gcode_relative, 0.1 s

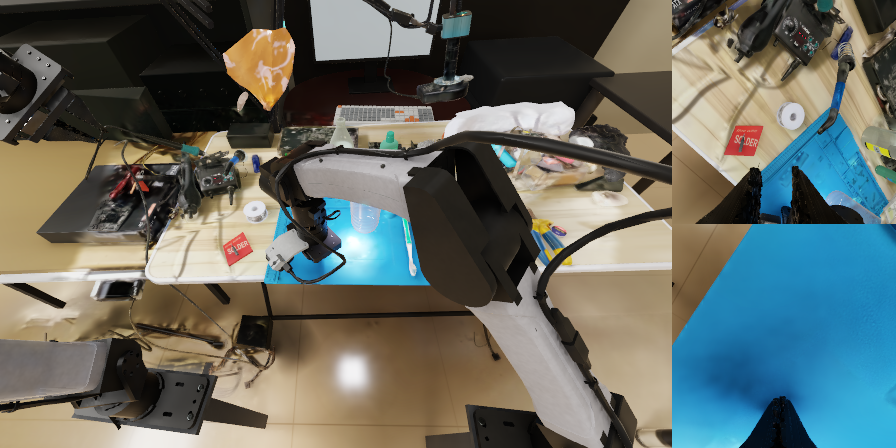R 279 63 16, 0 -1 -100, 72 69 0, 2. L 279 357 317, 49 1 -87, 76 -49 42, 18. Camera -23 -31 511, 62 10 -78, 10 -99 -5

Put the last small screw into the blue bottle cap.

T1 G91 G1 X-0.2 Y0.2 Z5.0 A0.0 B0.0 C0.0 S0.0
